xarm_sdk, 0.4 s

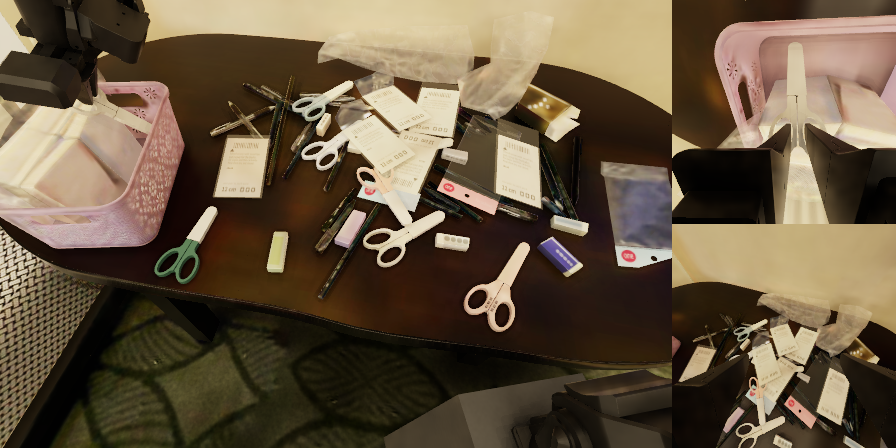R 352 -224 274, 76 2 -65, 3 -100 0, 85. L 458 224 133, 9 24 -97, -99 13 -6, 9. Camera 29 -26 405, 56 -8 -83, -15 -99 0
right.set_servo_cartesian([352.5, -224.4, 273.9, -179.6, -49.4, 1.3])
right.set_gripper_position(842)
left.set_servo_cartesian([458.4, 223.5, 133.4, -176.2, 14.3, -96.6])
left.set_gripper_position(94)

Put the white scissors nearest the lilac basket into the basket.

right.set_servo_cartesian([352.5, -224.3, 273.9, -179.6, -49.4, 1.2])
left.set_servo_cartesian([461.2, 218.6, 109.7, -179.1, 19.1, -97.2])
left.set_gripper_position(0)
